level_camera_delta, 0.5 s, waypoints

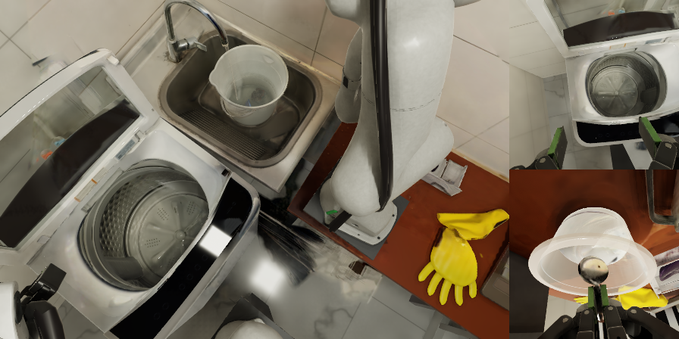R 414 961 327, 30 79 -53, 85 3 52, 9. L -353 532 -52, -41 87 28, 61 3 79, 87. Camera 1052, 0 96 28, 100 0 0

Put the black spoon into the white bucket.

R446460563507503503491 L500500500500500500501
